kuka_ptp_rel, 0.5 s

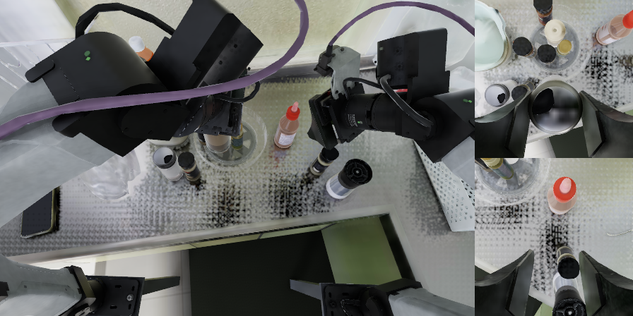R joints 15 81 73 -40 -16 -19, 342 -180 193, 54 43 -73, 63 -77 2, 52. L joints -50 99 107 -61 -27 -32, 313 34 263, 69 -12 -71, -16 -99 1, 54. Camera 65 -13 618, 42 1 -91, 3 -100 0

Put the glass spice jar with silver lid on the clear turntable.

R: PTP_REL {A1 -4.27, A2 -1.80, A3 -4.41, A4 1.62, A5 -1.53, A6 -2.56}
R: GRIP(52.8)
L: PTP_REL {A1 -0.61, A2 5.79, A3 4.50, A4 -0.14, A5 -1.92, A6 -2.81}
L: GRIP(39.2)
